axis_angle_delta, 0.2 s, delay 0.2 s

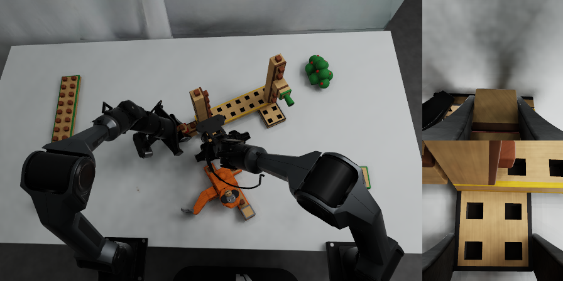R 327 47 17, 45 21 -87, 43 -91 0, 63. L 350 151 48, 21 -48 -85, 90 43 -2, 31. Camera -2 -2 869, 37 8 -93, 2 -100 -8

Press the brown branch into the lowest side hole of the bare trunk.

right position: -1.7 0.2 -2.5; rotation: -0.33 0.66 0.68 3.3; gripper: 2.2
left position: 1.0 -2.6 1.6; rotation: -0.91 -0.32 0.25 6.4; gripper: 0.0
